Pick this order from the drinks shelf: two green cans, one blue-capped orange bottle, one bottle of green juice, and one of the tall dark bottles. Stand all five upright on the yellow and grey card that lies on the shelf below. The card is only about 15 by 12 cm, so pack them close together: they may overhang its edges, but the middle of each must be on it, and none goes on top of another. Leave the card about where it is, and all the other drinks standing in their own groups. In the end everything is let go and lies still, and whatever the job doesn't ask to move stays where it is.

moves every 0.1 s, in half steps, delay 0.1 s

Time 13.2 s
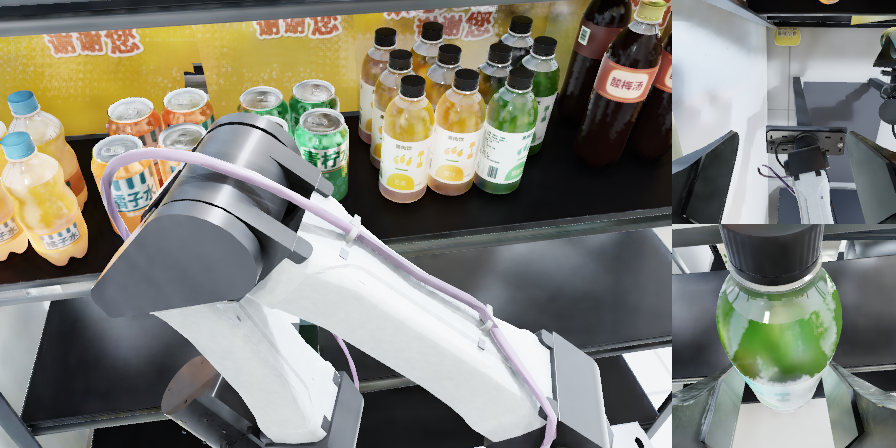C543 R474646353492523597600506507061 L406546326492589545598500517087

R561570527513530482490
R570572534513532478490
R574566545511534477490
R574562549512532475490
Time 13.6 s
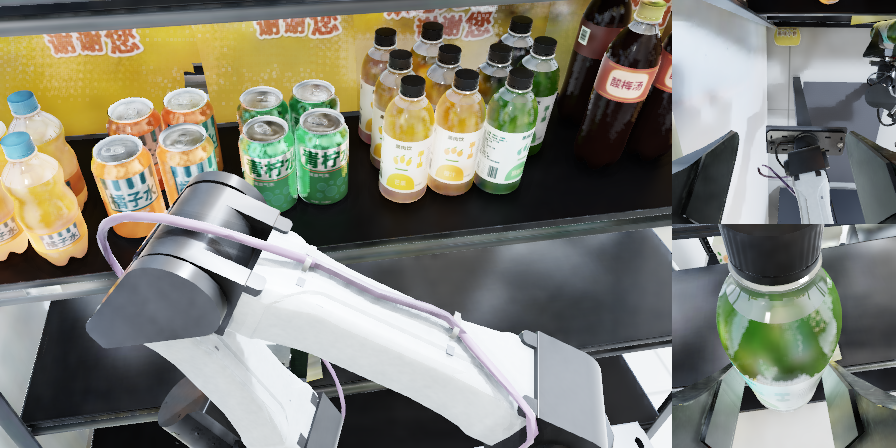C543 R472659358497522598600510501061 L406546326492589545598500517087

R575558551510532473490
R575558551506530471490
R575556551504530470490
R572552549502526470490
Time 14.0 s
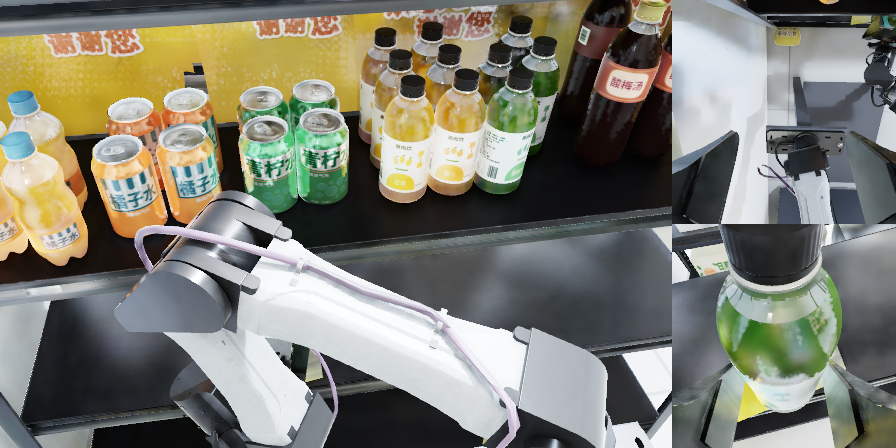C543 R473667369507519598599512490061 L406546326492589545598500517087

R569542528498520469490
R568536518496516469490
R565532512496516471490
R561532513496514473490
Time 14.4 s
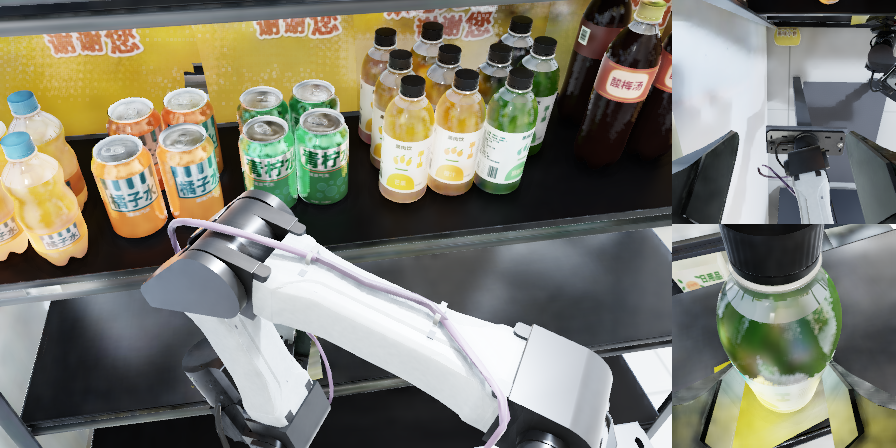C543 R475671378514517598598511484061 L406546326492589545598500517087

R563532509494514473490
R563530499494514473490
R559530495494512473490
R558532490494512475490
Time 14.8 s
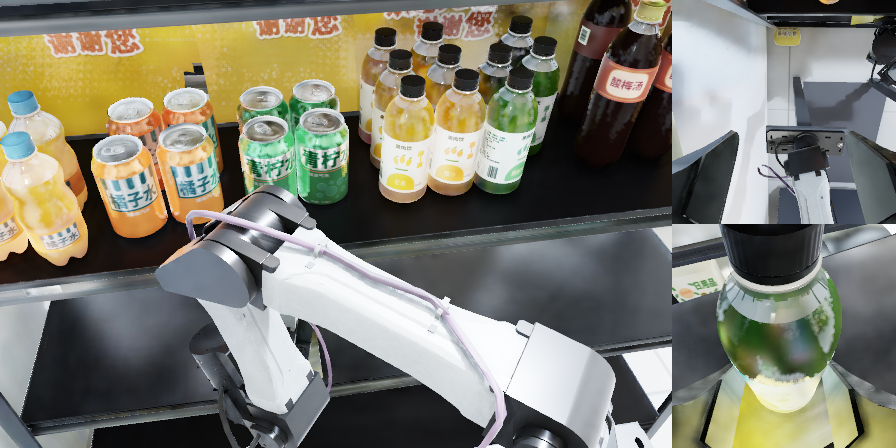C543 R476672384517516597598510481061 L406546326492589545598500517087

R558532490494512475490
R560532493494512475490
R560530493494512475490
R558530488494512475490
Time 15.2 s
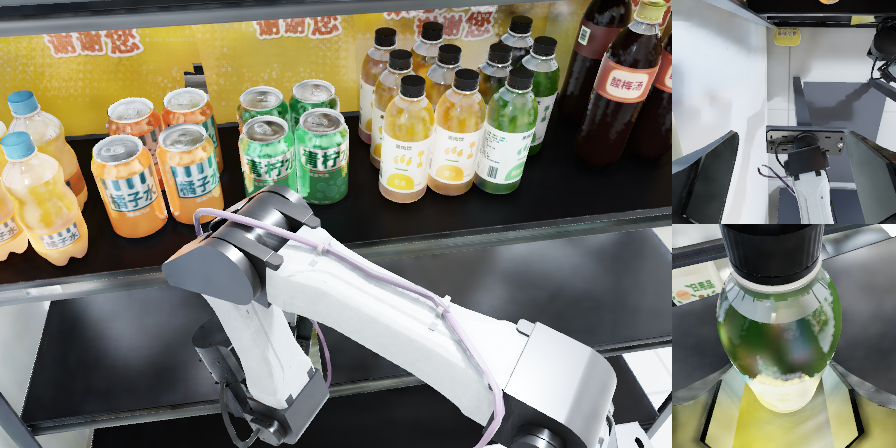C543 R476673386518516597598510481061 L406546326492589545598500517087

R555528482493512477490
R552526477493510477490
R552526475493510477490
R552526475493510477490
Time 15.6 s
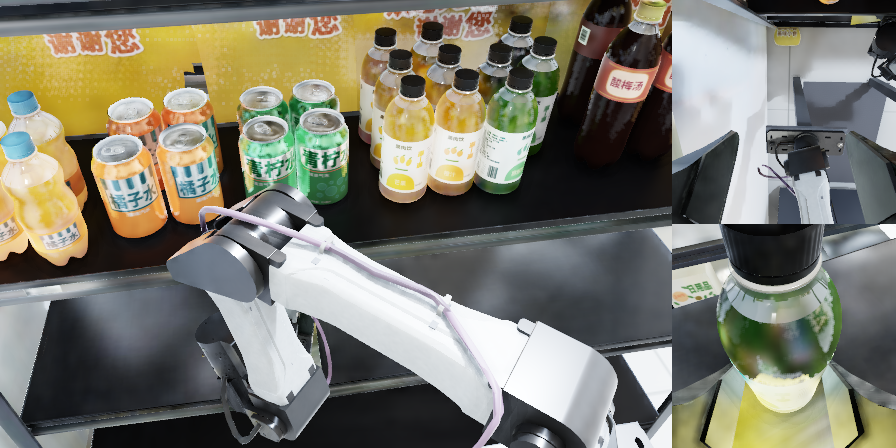C543 R477673388518516597598509480061 L406546326492589545598500517087

R552526475493512479490
R550524477495512479490
R543516480494510483490
R535510485496508485490
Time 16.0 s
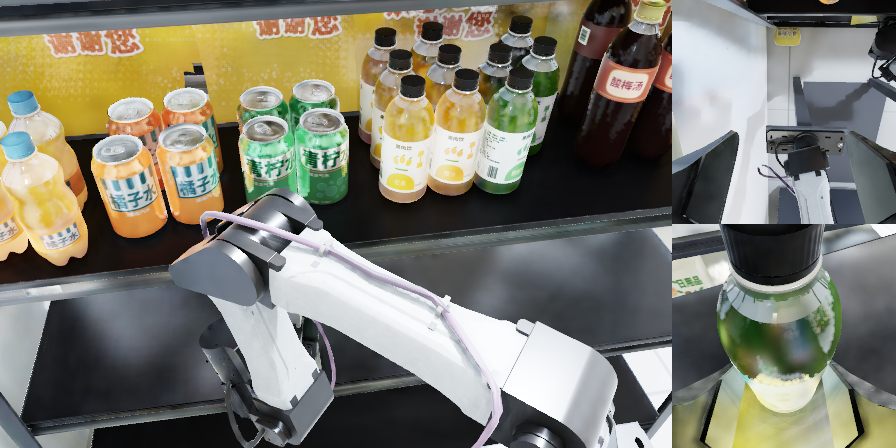C543 R480676386520517596598504479061 L406546326492589545598500517087

R520504491497506492490
R507500497
hold
hold
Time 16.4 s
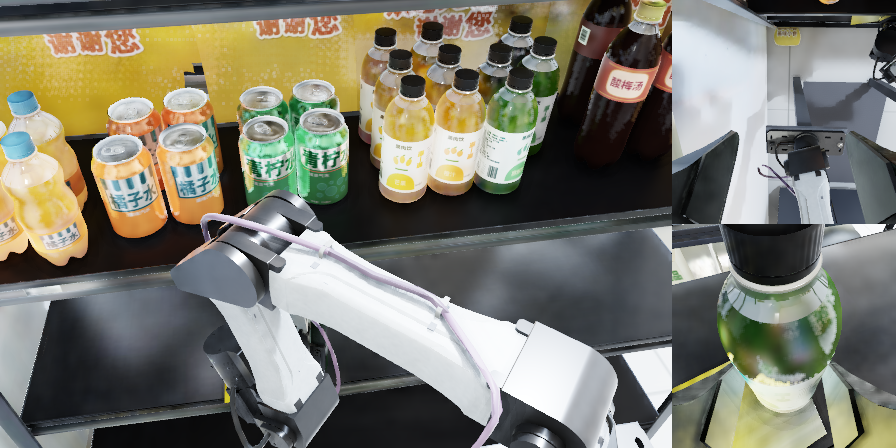C543 R483677385524517595597498476061 L406546326492589545598500517087

hold
R496498501
R496498501
R496498501
R496498501
R496498501
R496498501
R496498501
R491500509
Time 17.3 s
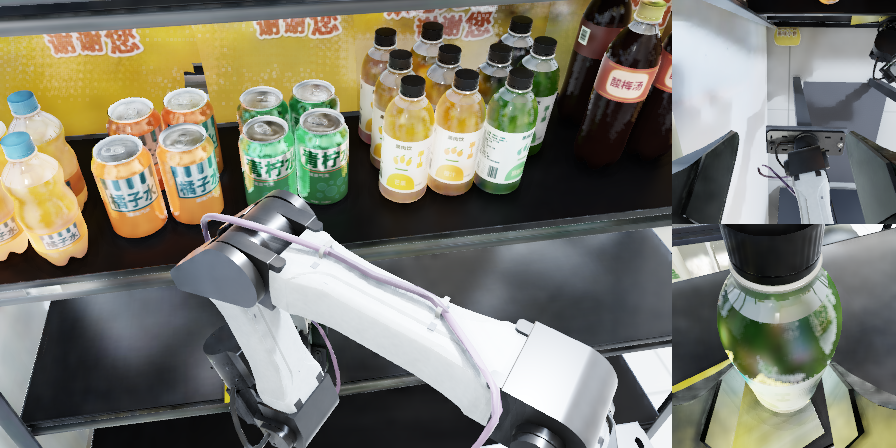C543 R484677385525517595597498475061 L406546326492589545598500517087

R486504516504500501490
R488504525
R496506528
R511510524
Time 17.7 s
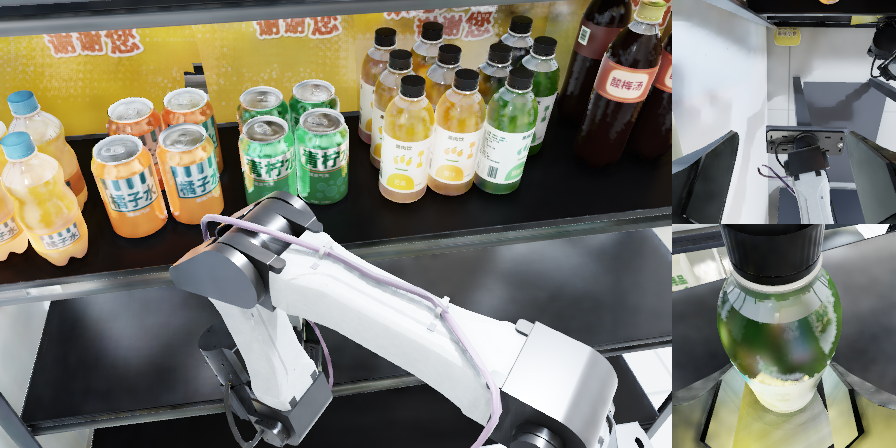C543 R481676387524516596597500475061 L406546326492589545598500517087

R515512524
R505510521
R497510518
R493512517500492502490
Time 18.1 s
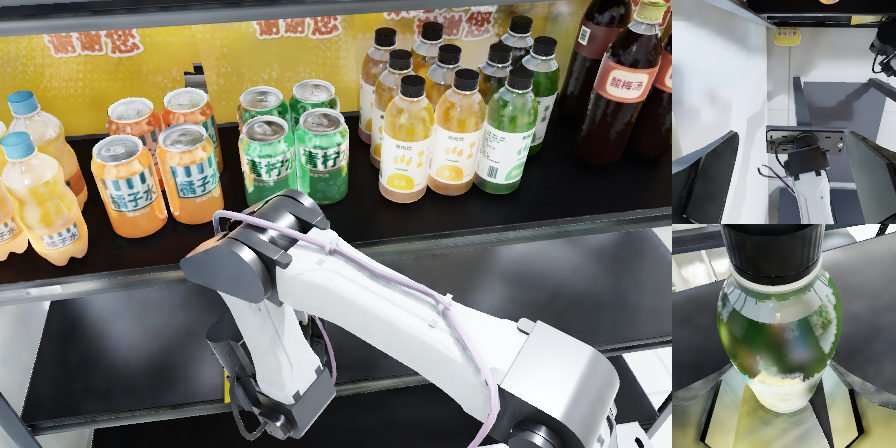C543 R484678389527516595596498473061 L406546326492589545598500517087

R496514516500492502490
R498518512500494502490
R497520510
R495518507502494502490
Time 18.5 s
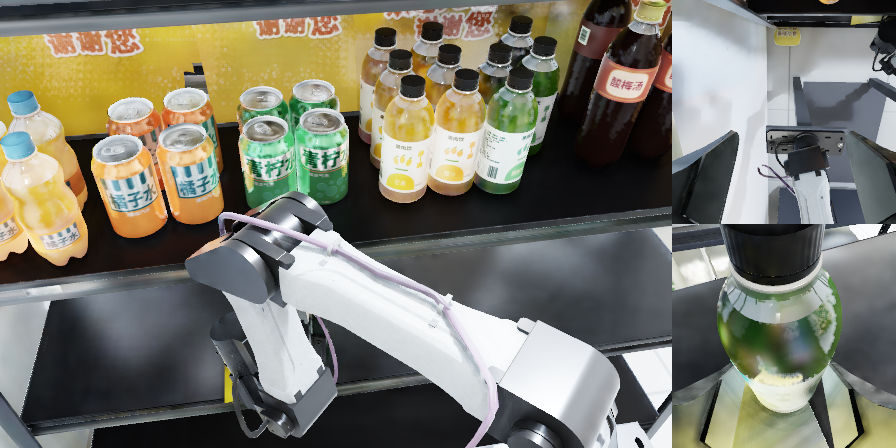C543 R484679391527517595596498473061 L406546326492589545598500517087

R493512507502494502490
R493506507502494502490
R495506507
R495506505
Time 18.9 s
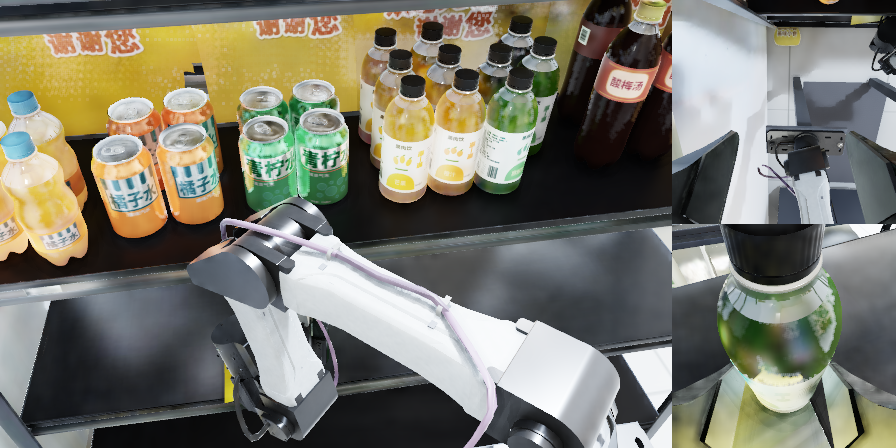C543 R484680391527516595596498473061 L406546326492589545598500517087

R495506505
R495506505
R495504503
R498504502
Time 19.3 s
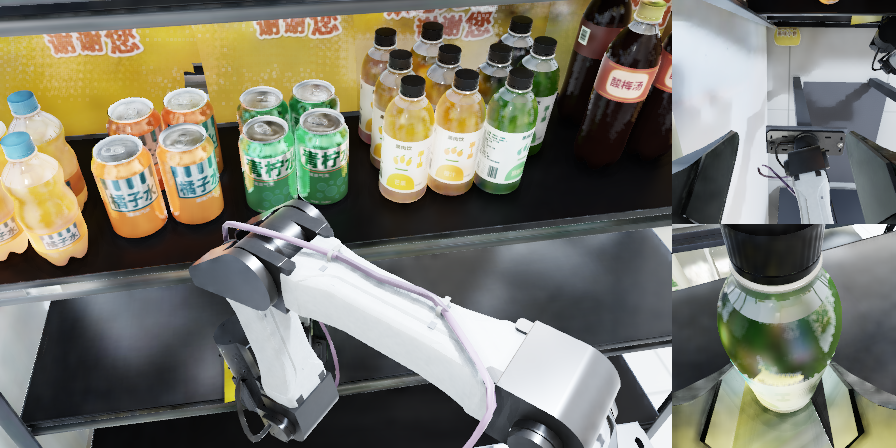C543 R484681391525515595597500474061 L406546326492589545598500517087

R498504500
R500504498
R500504498
R500504498
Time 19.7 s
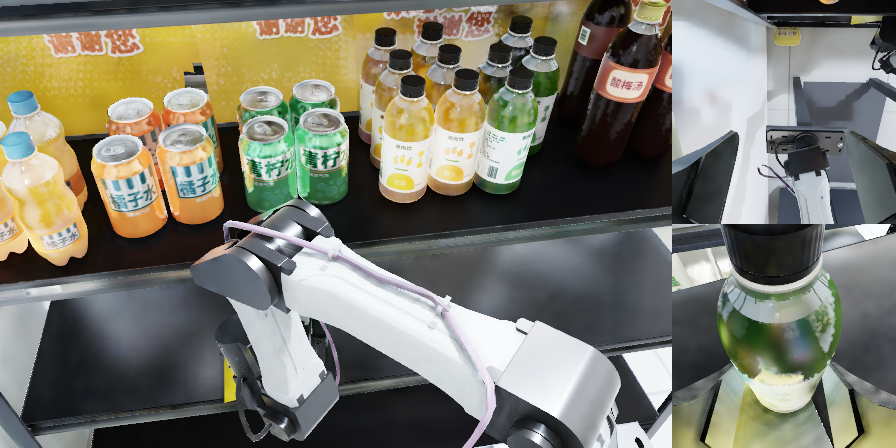C543 R484681392525516596597499475061 L406546326492589545598500517087

R500504498
R500504498
R500504498
R500504498
R500504498
R500504498498500498520
R500504498498500498520
R500504498498500500518
R503504496
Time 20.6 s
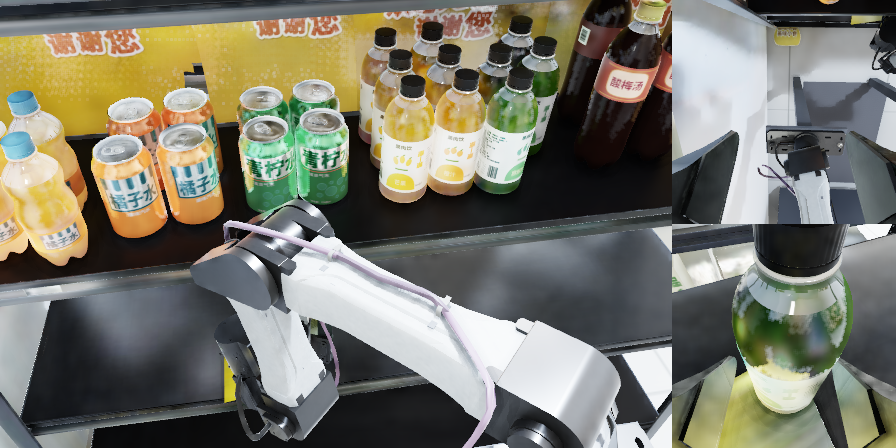C543 R483680392524515596597500476079 L406546326492589545598500517087

R505504497
R505504497
R505504497
R505504497
R505502497
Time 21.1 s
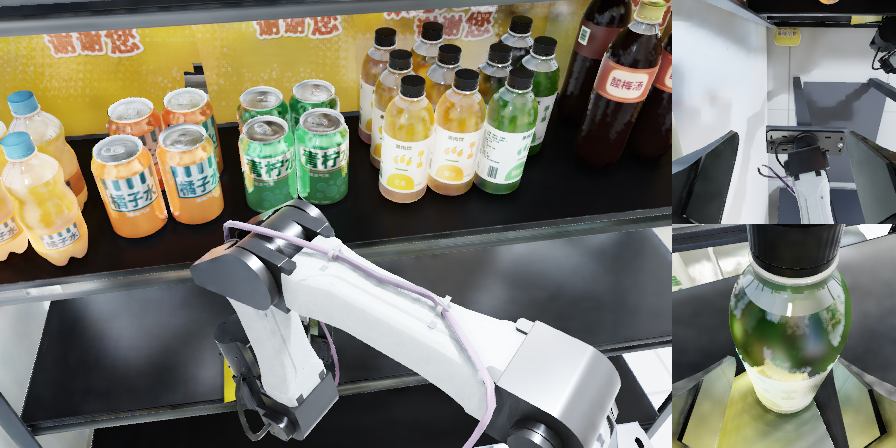C543 R483681392524516596597500476080 L406546326492589545598500517087

R497498481
R489494464
R482492447
R471484437
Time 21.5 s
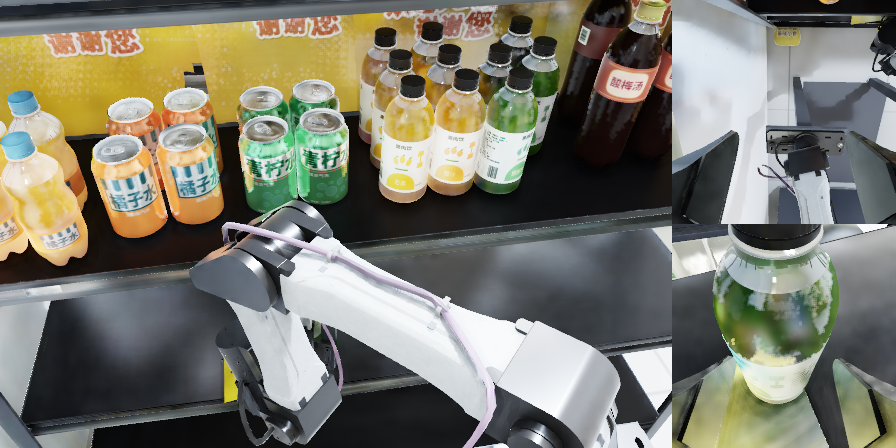C543 R484683389524518595597497476080 L406546326492589545598500517087

R468476441506504503500
R471468449507506505500
R476450460509506507500
R477434464511502508500
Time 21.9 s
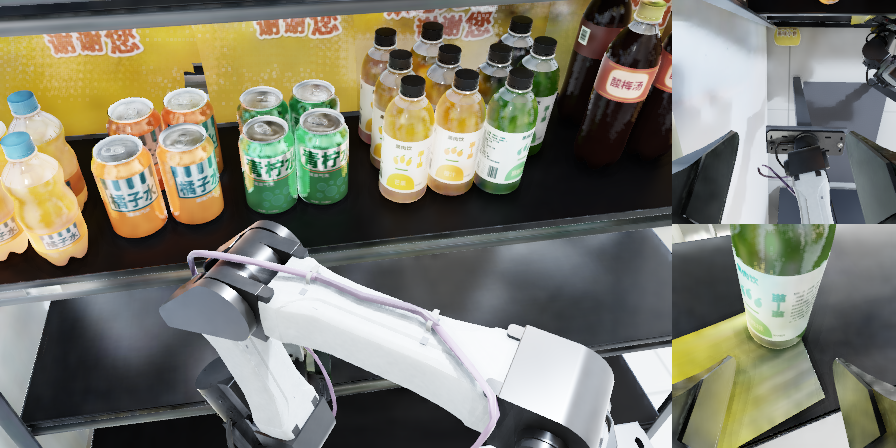C543 R482684377521520596598495479080 L406546326492589545598500517087

R480408459509496507500
R481390453509492507500
R480368455506490511500
R473354464508488515500
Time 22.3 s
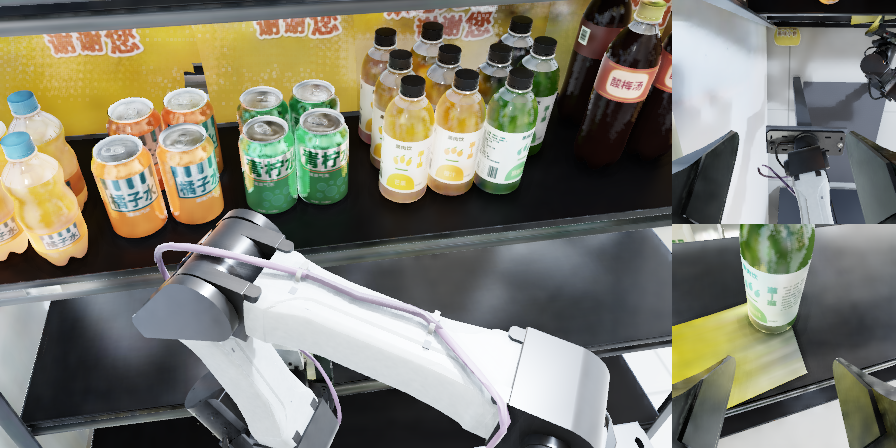C543 R482675368516520597599492485080 L406546326492589545598500517087

R480342469506488517508
R489340468504486515508
R497346467502484514505
R501354468500482514500
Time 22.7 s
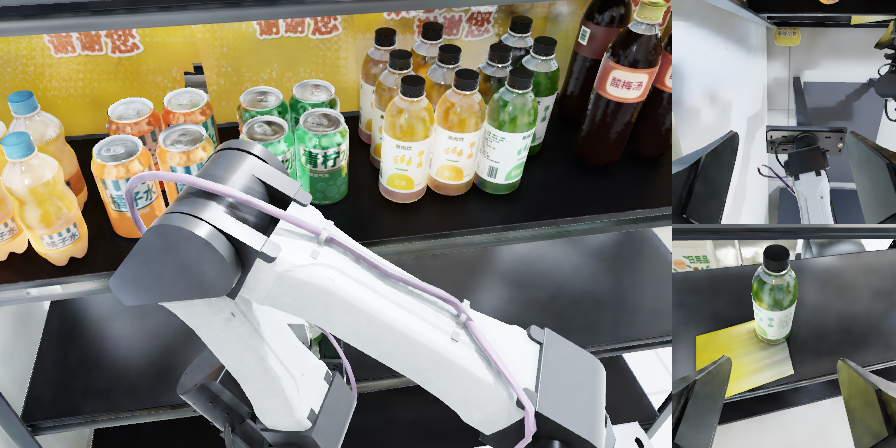C543 R483652362509521597600494492086 L406546326492589545598500517087

R510372475501484510500
R517386480499486506500
R529394492500488500500
R542394502501490496500
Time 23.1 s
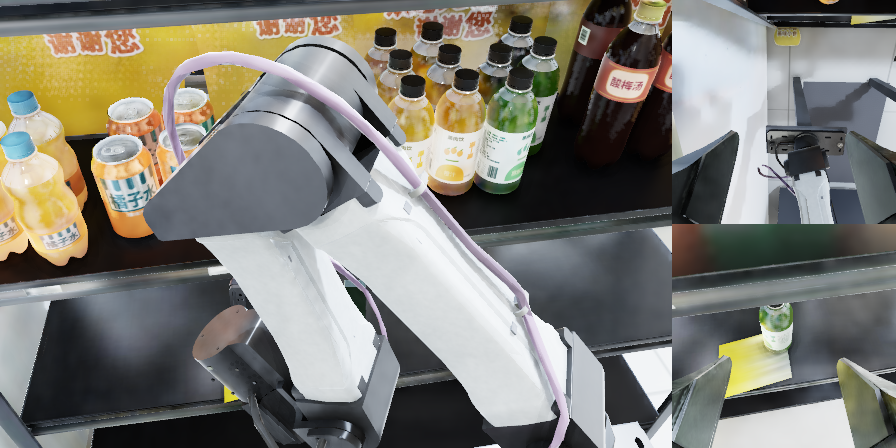C543 R487631358501521598600501499086 L406546326492589545598500517087

R550400517503494496500
R556410528503498494500
R553428538503498492500
R550442542501498490500
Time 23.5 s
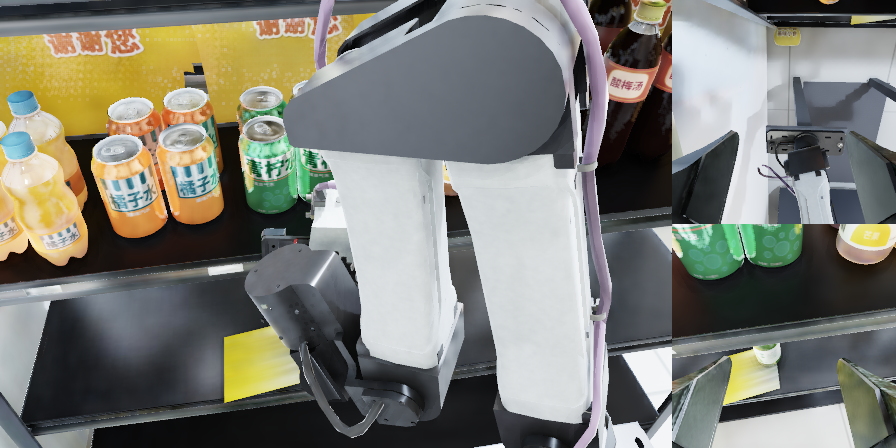C543 R496616360500520598600504499086 L406546326492589545598500517087

R548452545501498490500
R548456545501498492500
R550458546503500492500
R552460544503500492500
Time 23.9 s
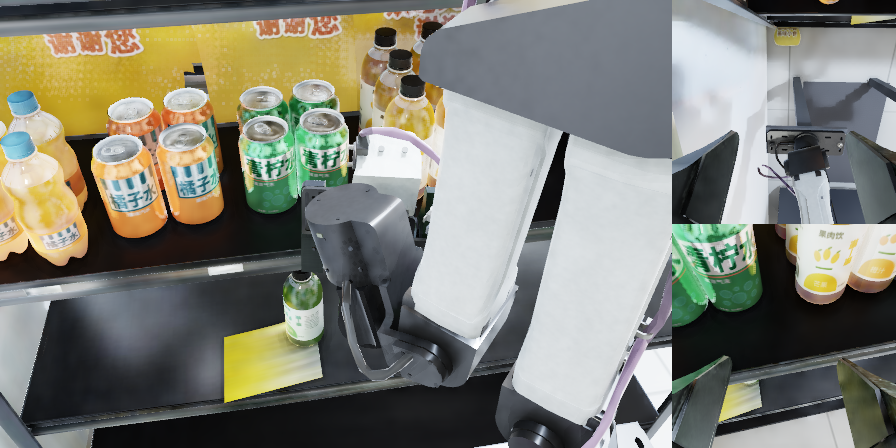C543 R507608368506519598600502493086 L406546326492589545598500517087

R557462541503500492500
R559462537503502494500
R562464533503502496500
R562466529503502496500
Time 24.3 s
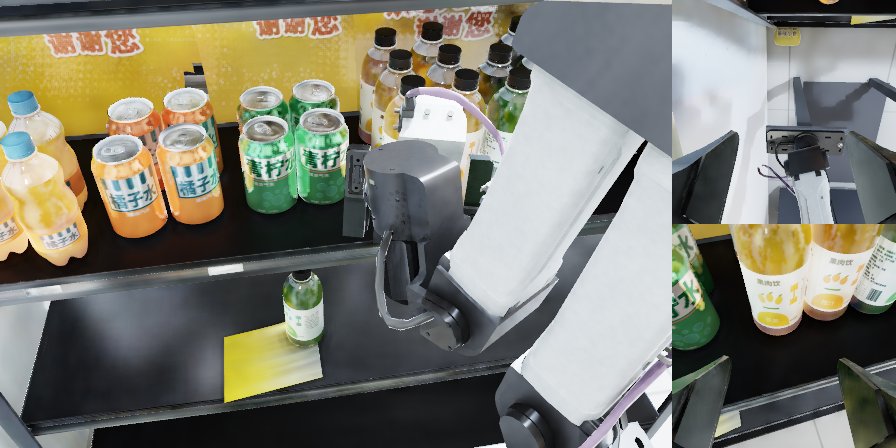C543 R519604375514519597599501486086 L406546326492589545598500517087

R565470526503502496500
R566470522505502497500
R566472520505502497500
R568472518507504497500
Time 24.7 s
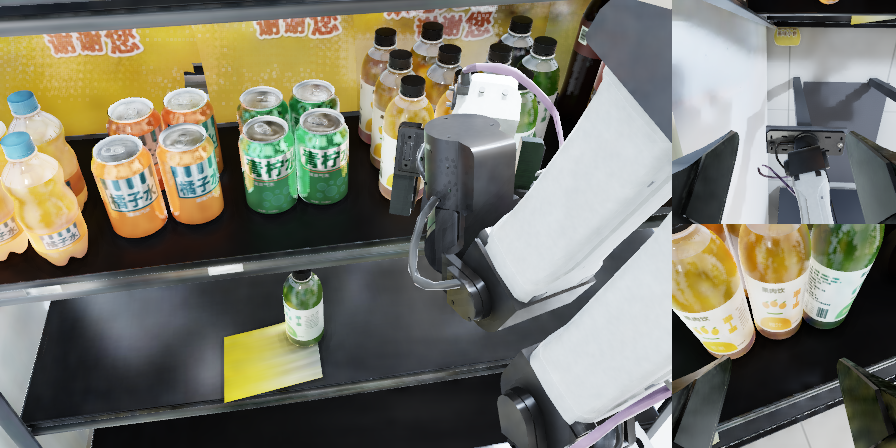C543 R533602378522520595597500477086 L406546326492589545598500517087

R569470514509504495500
R569470512509504495500
R571466510511504496500
R571464510511504496500
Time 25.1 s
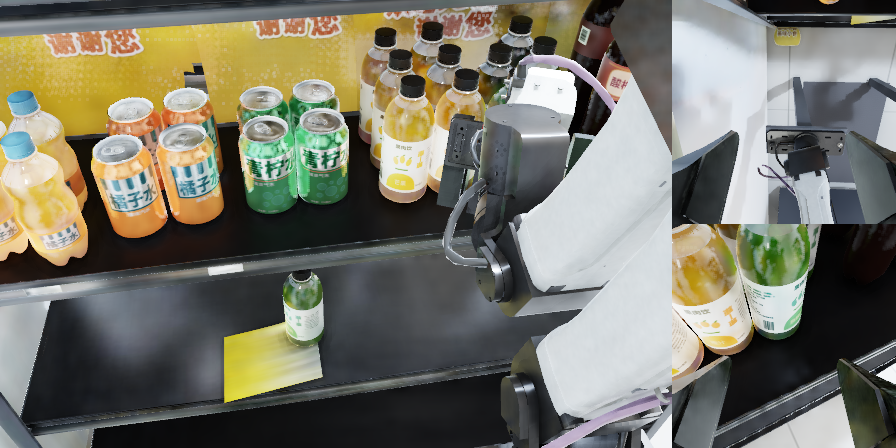C543 R548602379531521593595500468086 L406546326492589545598500517087

R571462512511504496500
R571458514511504496500
R571454525511504496500
R572448535511504494500
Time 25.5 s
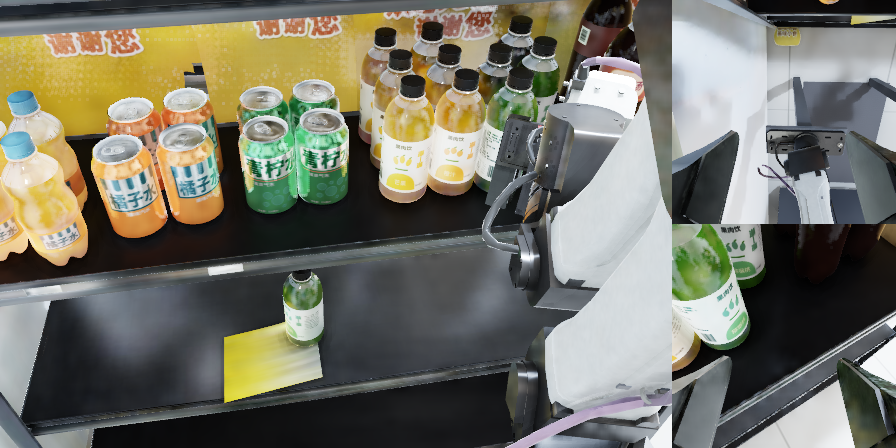C543 R562603378540523589591500459086 L406546326492589545598500517087

R560452543511500494500
R550460544509498493500
R535468550509494493500
R525468552511494492500
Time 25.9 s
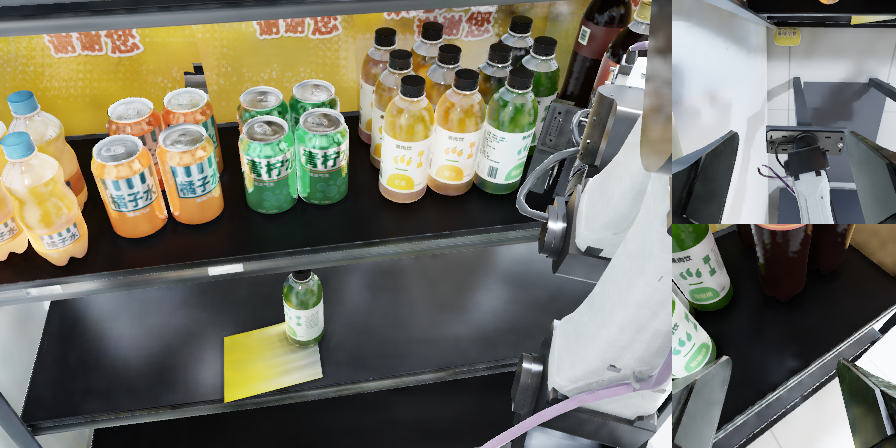C543 R573602381544524586589501454086 L406546326492589545598500517087

R518466553512492490500
R514454544516494488500
R518444545520496487500
R518442543522496487500
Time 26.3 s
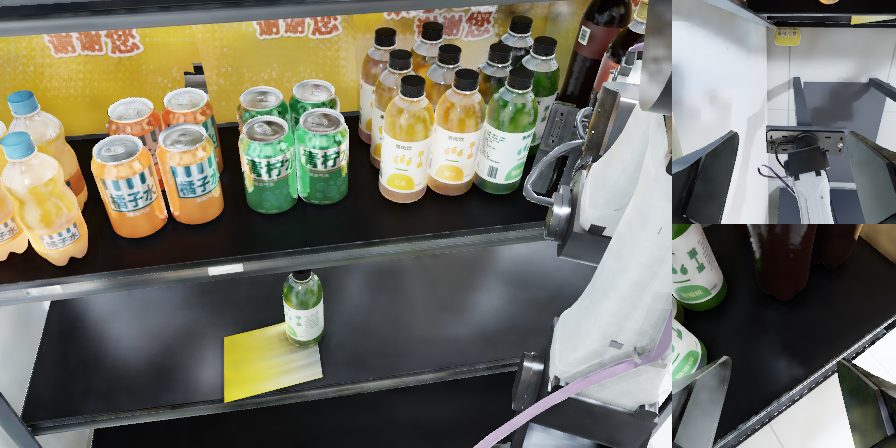C543 R574605385543529586589501455086 L406546326492589545598500517087

R518446543520496487500
R518446543520496487500
R518444543520496487500
R518444543520496487500
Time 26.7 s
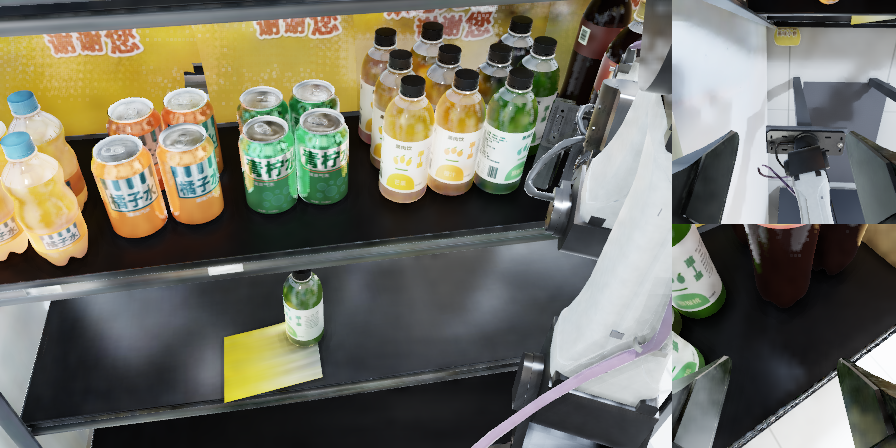C543 R576606387542529586590501455086 L406546326492589545598500517087

R517444539520496487500
R513444532520496489500
R512444528520496489500
R510442526520496489500
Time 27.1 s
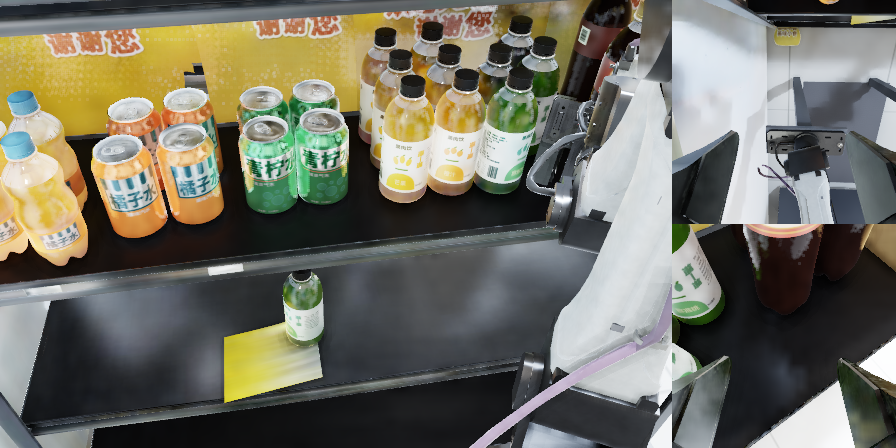C543 R576606389542528586590501456086 L406546326492589545598500517087

R510442528520496489500
R510444528520498489500
R509448524518498488500
R506462515513498492500
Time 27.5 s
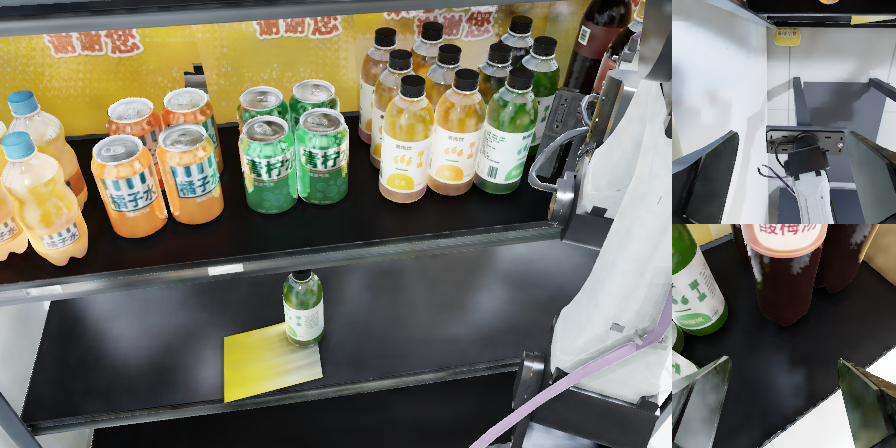C543 R577603391542524587590501456086 L406546326492589545598500517087

R503478507507498495500
R502488502
R500492502
R500494500
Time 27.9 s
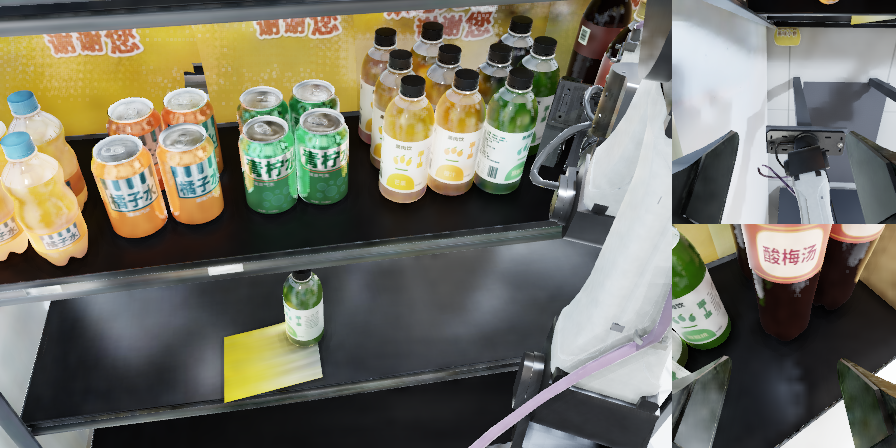C543 R578600392542519589590500457086 L406546326492589545598500517087

R500496500
R500496500
hold
hold
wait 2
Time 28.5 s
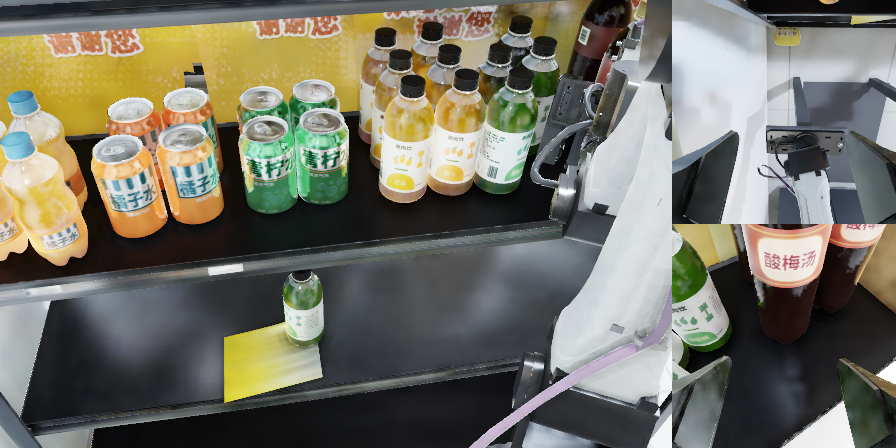C543 R578599393542519589590500457086 L406546326492589545598500517087

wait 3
R506502515502500498500
R514500530504500499500
R525514550
R530536559498502502500
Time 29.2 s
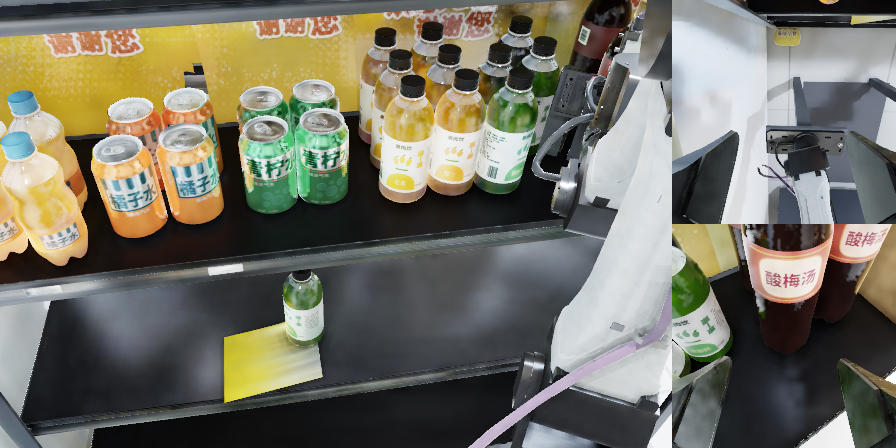C543 R579597396542516589590500457086 L406546326492589545598500517087

R528548557493502503500
R525546552493500503500
R522540544493500503500
R521542539493500503500
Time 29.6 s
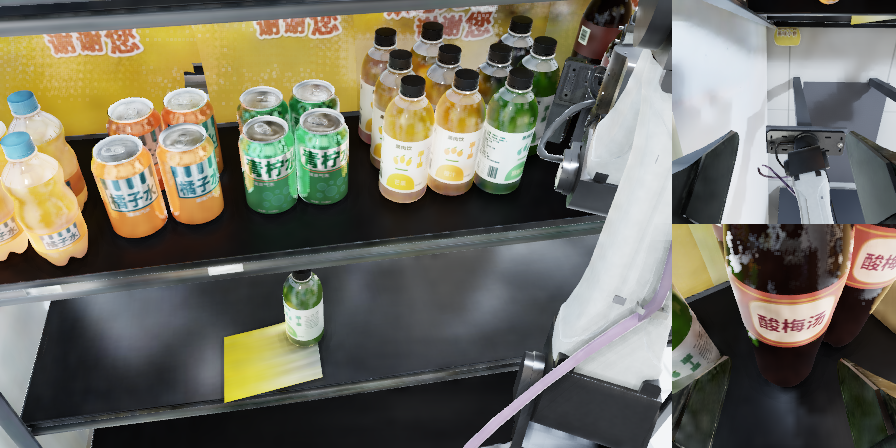C543 R584600406542516589590500457086 L406546326492589545598500517087

R516544531492500503500
R513546524492500503500
R506544511492502503500
R504542501492502503500
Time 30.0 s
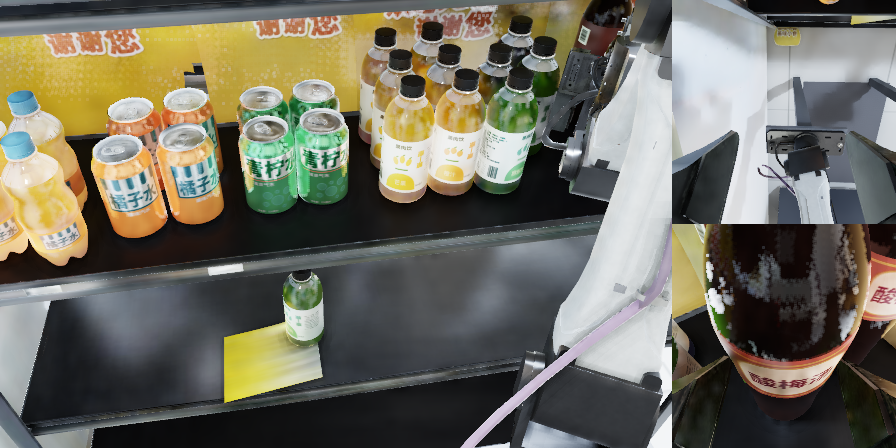C543 R587601412543514589590500457086 L406546326492589545598500517087

R501540496492502503500
R501536496492502503500
R501536496492502503500
R501536496492502503500
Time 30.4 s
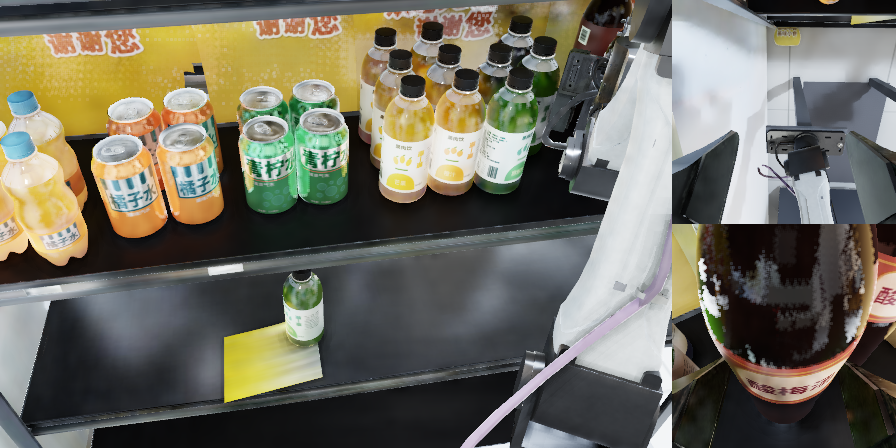C543 R587601413543515589590500457086 L406546326492589545598500517087

R501532494492502503460
R501520496496500501460
R500508498498500502460
R498506498498500502460
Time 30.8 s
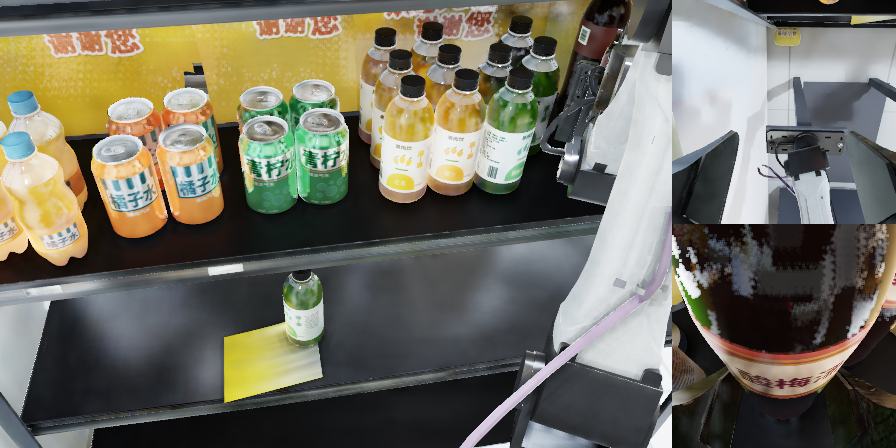C543 R587605412543518589590500457061 L406546326492589545598500517087

R498506498498500502460
R498506498498500502460
R498490498
R499474496
R497462493
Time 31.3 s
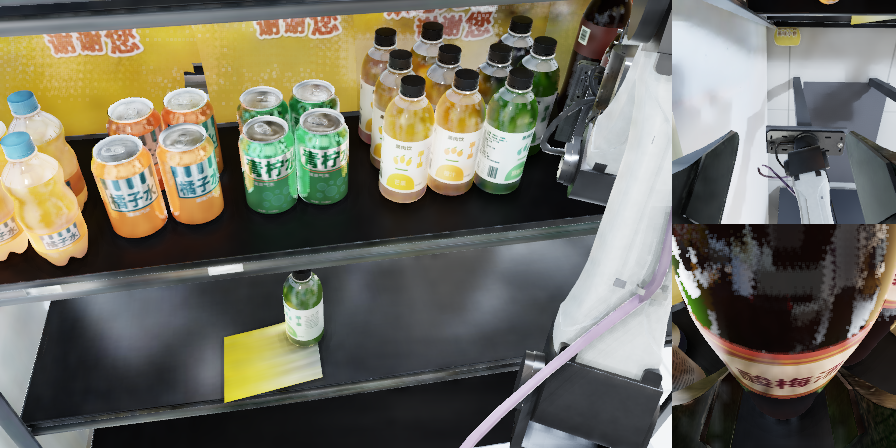C543 R587605412543518589590500457061 L406546326492589545598500517087

R496448489
R496450489
R497452493
R500450500511500496490
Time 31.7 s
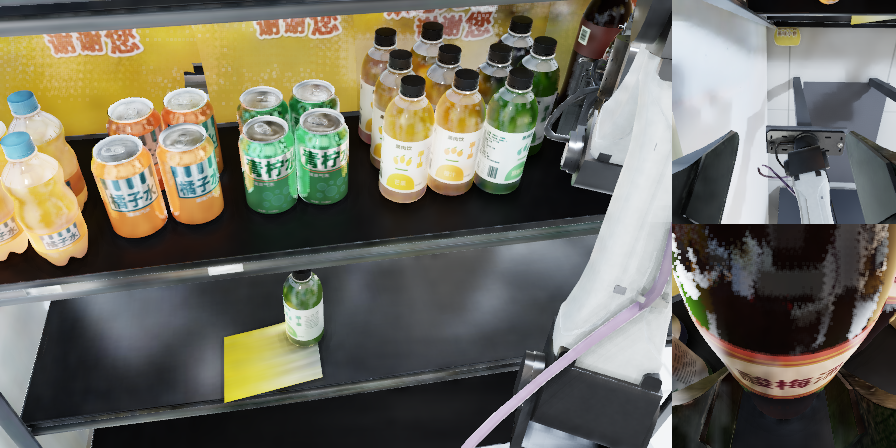C543 R587605411542524587590500457062 L406546326492589545598500517087

R500450502511500496490
R500450502513500496490
R500450502513500496490
R500452502513500496490
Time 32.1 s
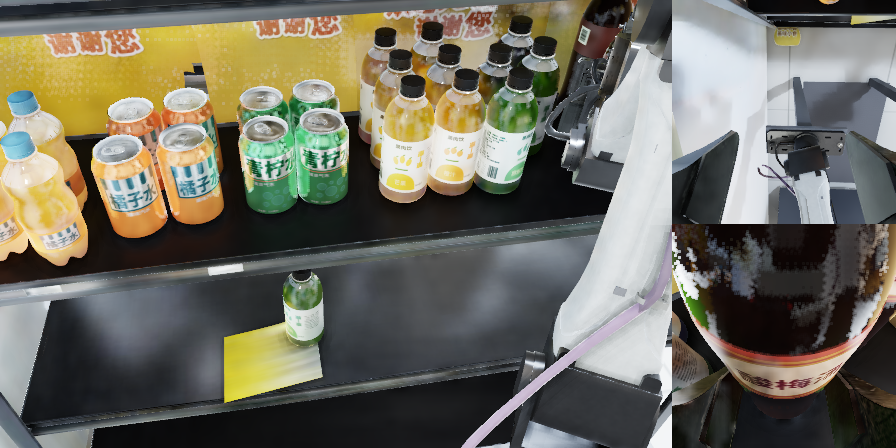C543 R587605410542525587590500457062 L406546326492589545598500517087

R501452504513500494490
R503454508515500494490
R504454513517500494490
R504456513517500494490
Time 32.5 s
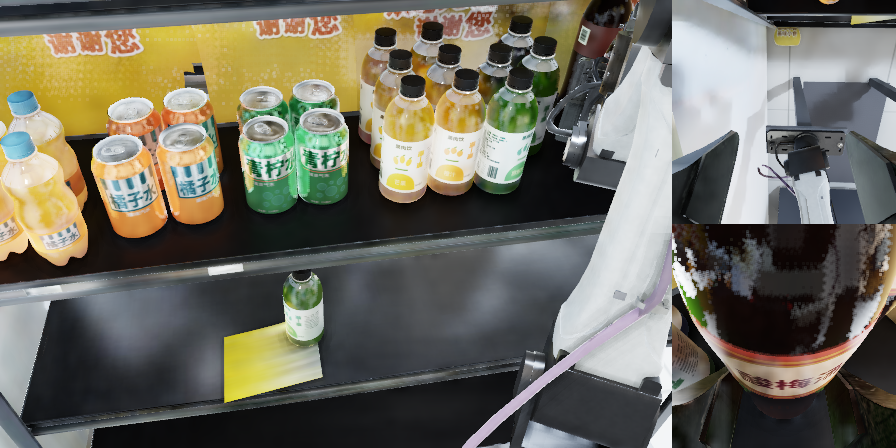C543 R586604409542527587590499457062 L406546326492589545598500517087

R504458513515500494490
R504462513515500494490
R504468511513500494490
R503478508509500495490
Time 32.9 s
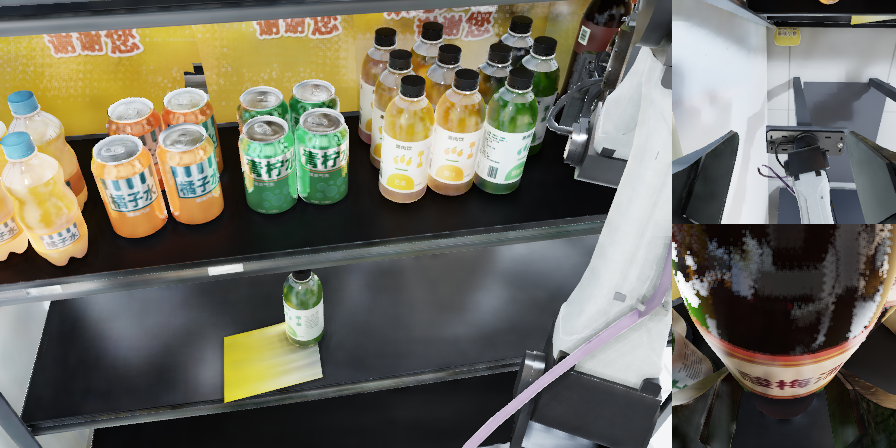C543 R586601410542523588590500457062 L406546326492589545598500517087

R501488506
R501496504
hold
hold
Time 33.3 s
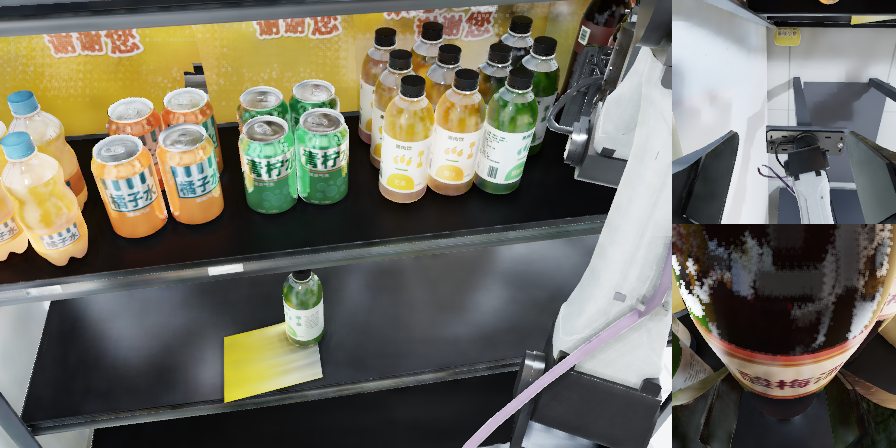C543 R587599410543520588590500457062 L406546326492589545598500517087

hold
R492498487
R484496469
R474496444
R466496426
R465496420498494502490
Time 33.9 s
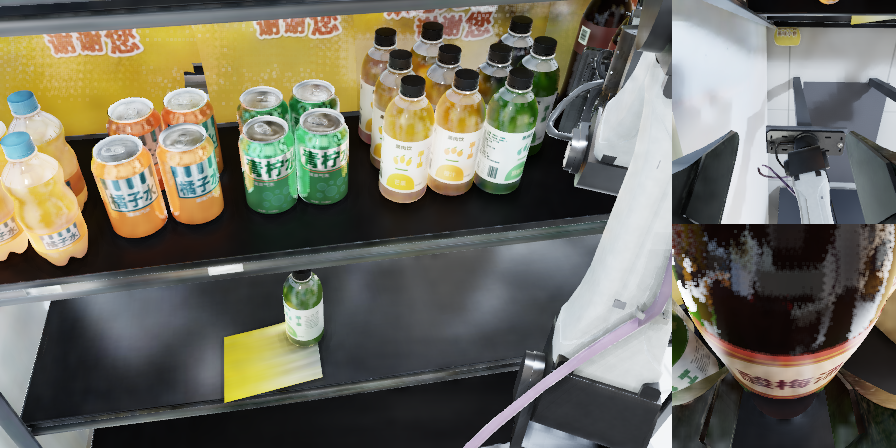C543 R585598405543519588590500457062 L406546326492589545598500517087

R465496420498490502490
R463498422498486502490
R459506421494482501490
R457516419492482503490
